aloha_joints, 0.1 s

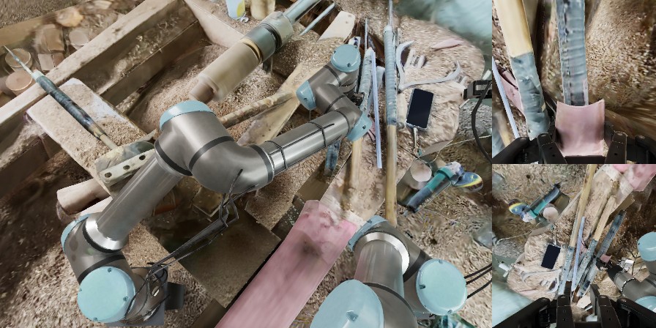R joints 44 -128 109 -94 -69 -41, 372 -444 448, 50 -1 -86, 2 100 0, 29. L joints 34 -31 47 -124 -89 -37, 624 -298 65, 18 -24 -95, 34 92 -17, 65. Camera -17 48 968, 42 1 -91, -2 -100 -2
[0.588, -0.539, 0.829, -2.166, -1.555, -0.642, 0.74, 0.765, -2.226, 1.911, -1.646, -1.212, -0.712, 0.34]

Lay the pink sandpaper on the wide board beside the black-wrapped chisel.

[0.588, -0.544, 0.820, -2.159, -1.555, -0.641, 0.28, 0.765, -2.226, 1.911, -1.646, -1.212, -0.712, 0.34]
